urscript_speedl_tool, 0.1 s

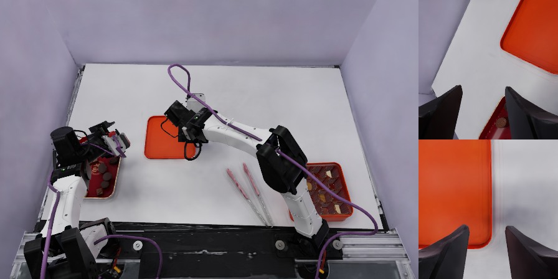R -56 876 542, -3 79 61, 100 5 -1, 41. L -293 783 501, 55 30 78, 45 68 -58, 50. Camera 951, 0 86 52, 100 0 0

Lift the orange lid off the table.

speedl(in_tool([-0.022, 0.028, 0.044, -0.08, -0.07, -0.22]), a=5) # right
rq_move(179) # right
speedl(in_tool([0.000, 0.000, 0.000, 0.00, 0.00, 0.00]), a=5) # left
rq_move(110) # left
